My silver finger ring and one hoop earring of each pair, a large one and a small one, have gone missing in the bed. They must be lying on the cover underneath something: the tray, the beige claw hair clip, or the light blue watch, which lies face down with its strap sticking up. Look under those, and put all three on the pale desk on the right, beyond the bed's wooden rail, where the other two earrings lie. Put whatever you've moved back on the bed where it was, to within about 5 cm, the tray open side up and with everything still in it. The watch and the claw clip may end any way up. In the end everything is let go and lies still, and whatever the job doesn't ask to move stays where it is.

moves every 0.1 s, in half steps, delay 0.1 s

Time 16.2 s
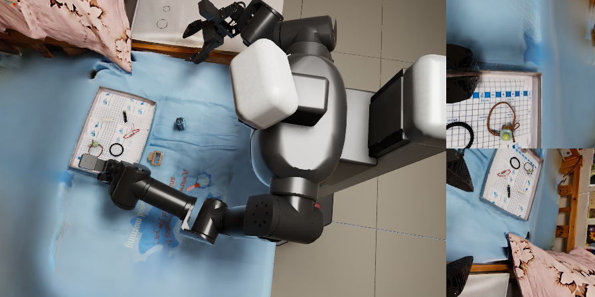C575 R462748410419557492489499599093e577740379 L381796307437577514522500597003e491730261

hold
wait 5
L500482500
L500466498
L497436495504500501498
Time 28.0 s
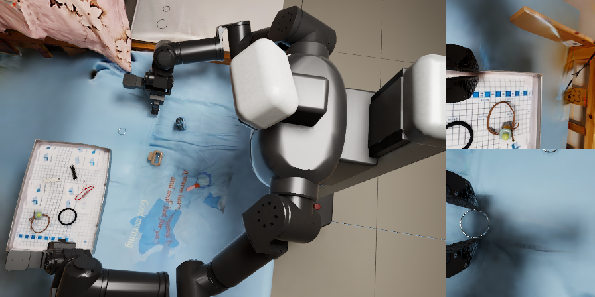C575 R428809382473596504510498599046e515725399 L366750237436577507507498600003e480707219

R499502494498500500493
R499502494498500500495
R499502494500500500507
R501486498
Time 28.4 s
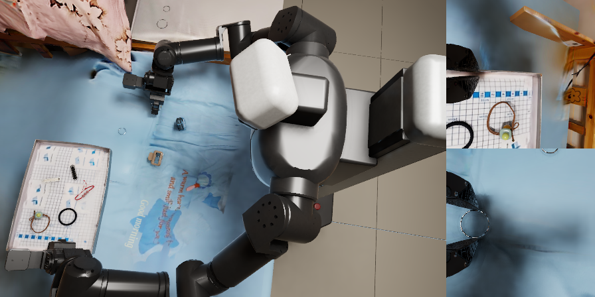C575 R428809381473596504510499599044e515725399 L366750237436577507507498600003e480707219

R504468499498502500500
R504456507
R504454517500504502500
R508454531500508500500
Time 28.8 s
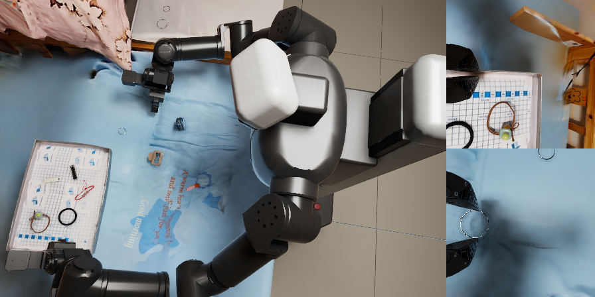C575 R429802382473596504511499599044e516725401 L366750237436577507507498600003e480707219

R511456536498508500500e512488532
R512460555500510500500e517482545
R516466564502510500500
R514466565500512500500
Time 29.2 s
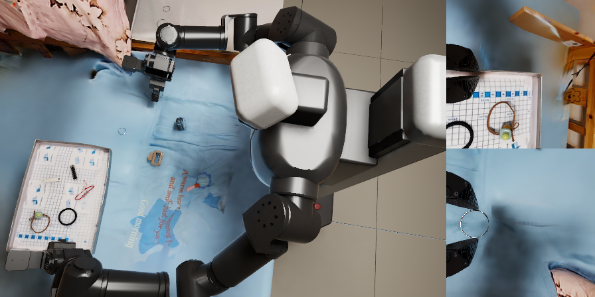C575 R431793391474596505518500598044e519723406 L366750237436577507507498600003e480707219

R516468566500512500500
R516470566500510500500
R516470566500510500500e523468550
R517470568500512500500e524464554
